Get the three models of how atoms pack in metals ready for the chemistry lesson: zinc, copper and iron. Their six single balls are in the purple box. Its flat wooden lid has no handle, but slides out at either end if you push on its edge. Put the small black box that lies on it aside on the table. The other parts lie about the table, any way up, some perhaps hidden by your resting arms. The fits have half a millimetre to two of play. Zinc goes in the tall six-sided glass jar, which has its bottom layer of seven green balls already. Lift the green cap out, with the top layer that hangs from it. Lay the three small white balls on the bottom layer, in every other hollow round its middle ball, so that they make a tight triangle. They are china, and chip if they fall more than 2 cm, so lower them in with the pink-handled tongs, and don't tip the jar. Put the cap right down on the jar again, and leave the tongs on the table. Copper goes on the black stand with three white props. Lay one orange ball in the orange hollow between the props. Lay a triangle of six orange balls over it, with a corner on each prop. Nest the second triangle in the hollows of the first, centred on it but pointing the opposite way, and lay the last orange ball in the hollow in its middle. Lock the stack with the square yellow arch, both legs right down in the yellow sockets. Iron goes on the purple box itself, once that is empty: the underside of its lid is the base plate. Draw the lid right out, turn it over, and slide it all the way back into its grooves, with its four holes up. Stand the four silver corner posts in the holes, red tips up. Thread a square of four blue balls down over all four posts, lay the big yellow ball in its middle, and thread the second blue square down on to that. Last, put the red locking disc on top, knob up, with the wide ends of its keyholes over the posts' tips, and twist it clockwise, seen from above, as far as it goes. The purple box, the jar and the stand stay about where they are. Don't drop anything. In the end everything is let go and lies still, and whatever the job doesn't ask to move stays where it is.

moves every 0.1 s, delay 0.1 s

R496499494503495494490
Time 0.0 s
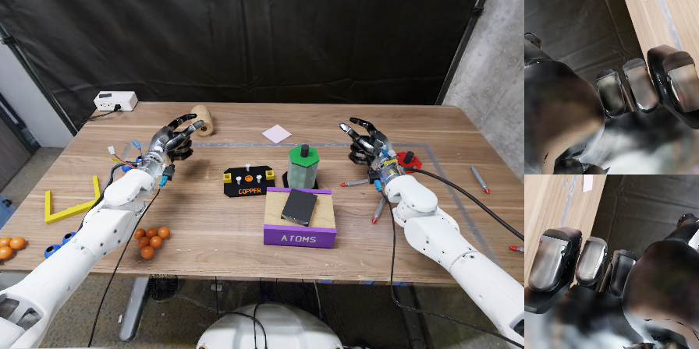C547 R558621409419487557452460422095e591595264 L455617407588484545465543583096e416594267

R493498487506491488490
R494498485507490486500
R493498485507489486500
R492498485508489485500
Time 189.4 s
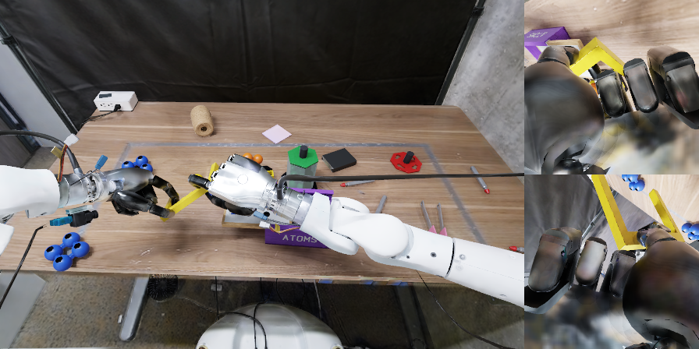C547 R469611343435562544554578469007e605583273 L451621337570568477489542590016e401586227

L500500500500500500493
L501500500500500500493
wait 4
R500500500500500500531
R500500500500500500531
R500500500500500500521
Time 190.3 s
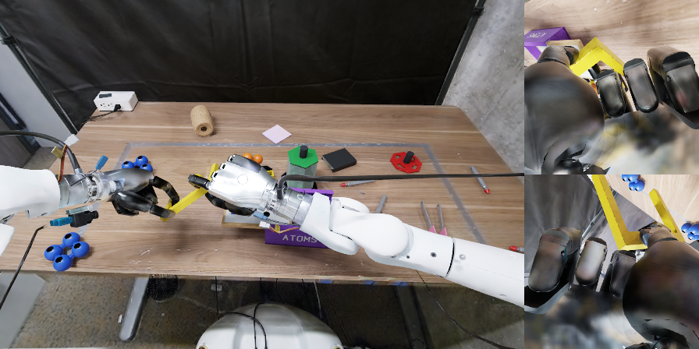C547 R469611343435562544554578469031e605583273 L452621337569568477489542590016e401586227

hold
hold
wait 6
R497502500503504498500
R495503500506508495500
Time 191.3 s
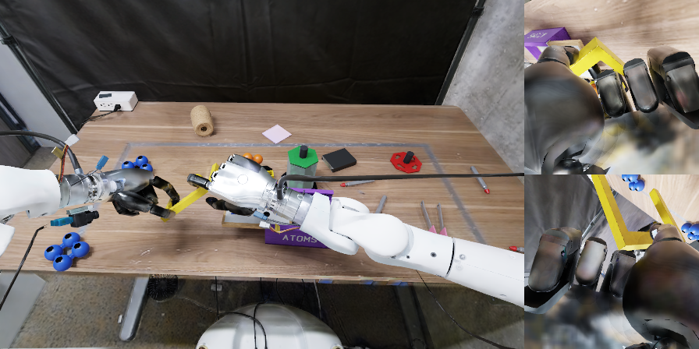C547 R469611344437562548555578470032e604584272 L452621337569568477489542590016e401586227

R492503494504507496500
R491503492504507496500
R492503496506508495500
R491503494504507496500
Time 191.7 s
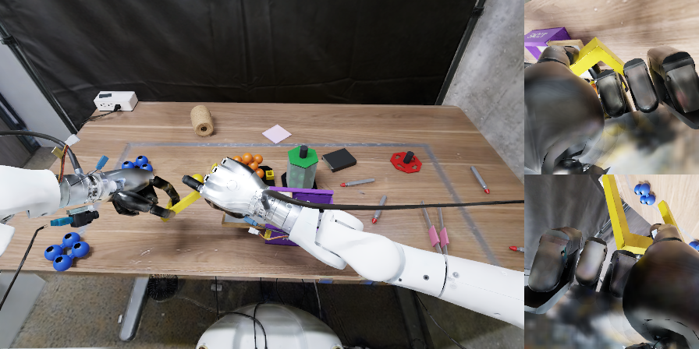C547 R466612344450561561558576471032e601588269 L452621337569568477489542590016e401586227

R494503494501504499500
R496502495
R499502498499500500466
R499501499500500500466
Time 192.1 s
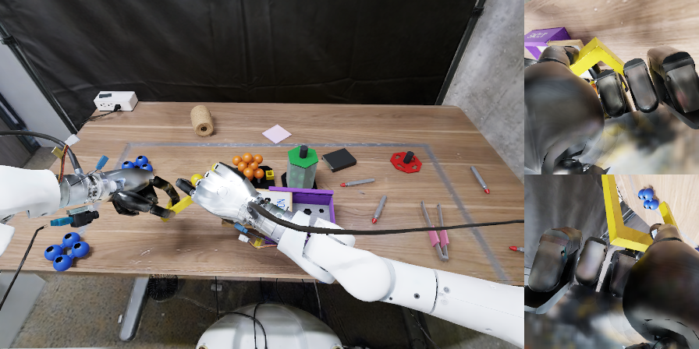C547 R465612343452561563557576470011e599590268 L452621337570568477489542590016e401586227

R500501499500500500492
R500501499500500500492
R500501499500500500492
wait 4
L499500500500500500528
L499500500500500500528
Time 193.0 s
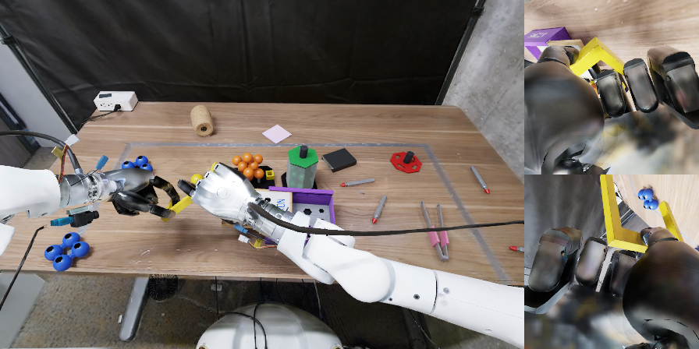C547 R465612343452561563557576470011e599590268 L452621337570568477489542590020e401586227

L500500500500500500518
hold
hold
hold
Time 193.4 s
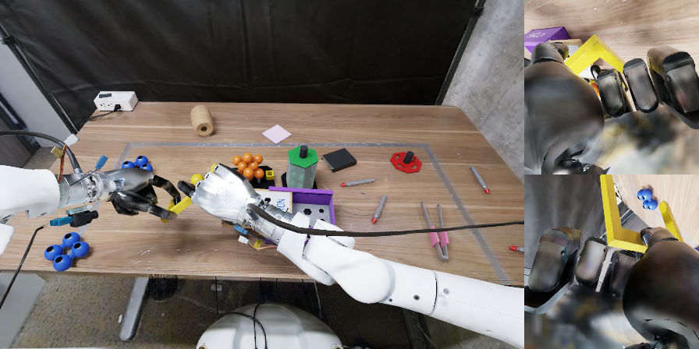C547 R465613342452561563557576470011e599590268 L452621337570568477489542590037e401586227

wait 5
L493493502
L486486504
L477480509502501502500
L474477511505502505500
L478484512509504509500
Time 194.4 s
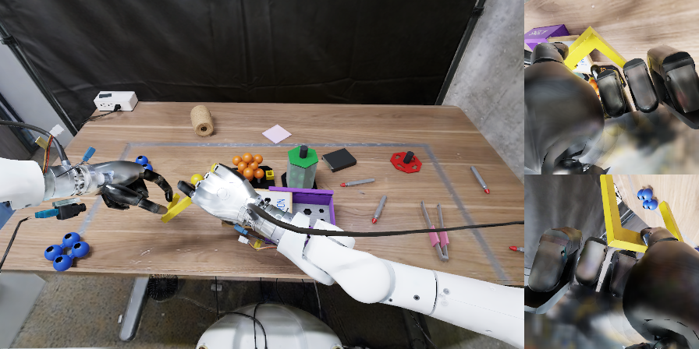C547 R465613342452561563557576470011e599590268 L444614340566572478490538592037e399584229

L483491511512507512500
L486497512513508513500
L486499513514507513500
L488501511512506511500
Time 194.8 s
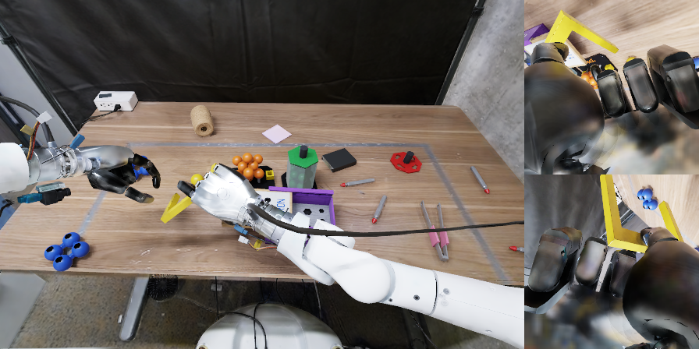C547 R465613342452561563557576470011e599590268 L439612344553584486494520598037e396582230

L490502508509505509500
L491503507508505508500
L495501504505503505500
L495501503503502504500
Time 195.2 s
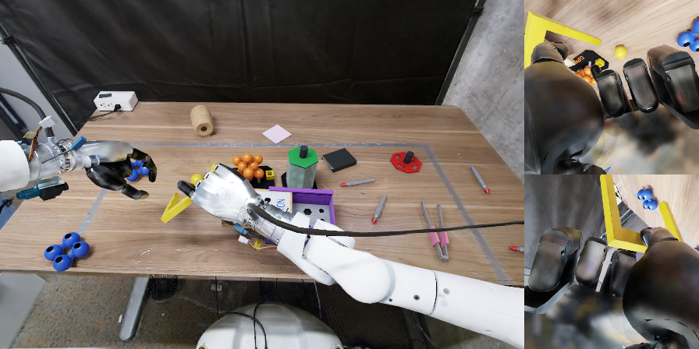C547 R465613342452561563557576470011e599590268 L437613347543590492499509600037e395581230

L495501505505502505500
L494501506506503506500
L494502505505503505500
L495502504504503504500
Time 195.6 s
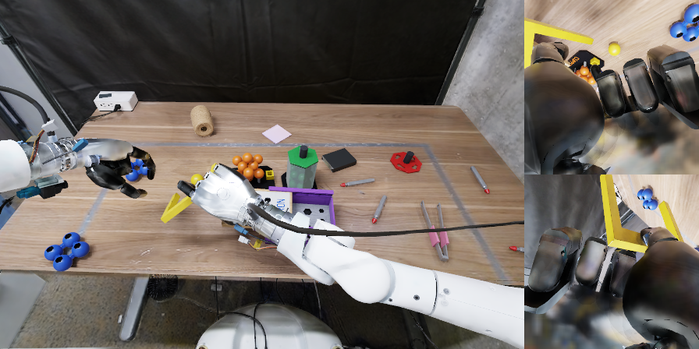C547 R465613342452561563557576470011e599590268 L435613349537593498502502600037e395580230

L497501502502501503500
hold
hold
hold
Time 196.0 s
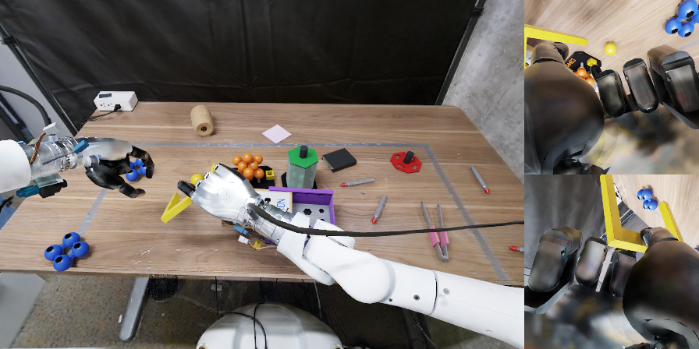C547 R465613342452561563557576470011e599589268 L434614350535594499503500600037e395580230

hold
R502488503492502500492
R504476507485505500492
R508468516485506502492
R511471522485506502492
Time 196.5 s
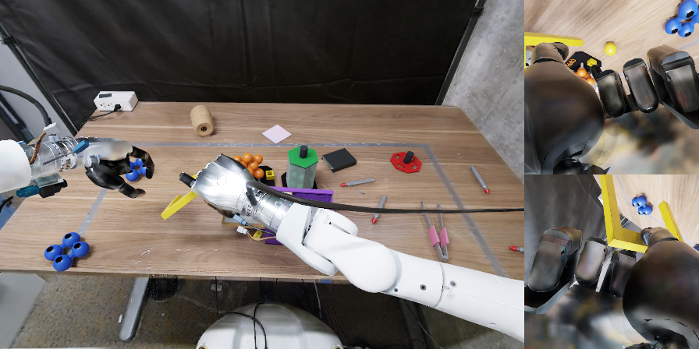C547 R467607345454572553555569453011e600588270 L434614350534594499503500600037e395580230

R515483527485506501492
R516485530486506501492
R517492531485507500492
R517493532485507501492
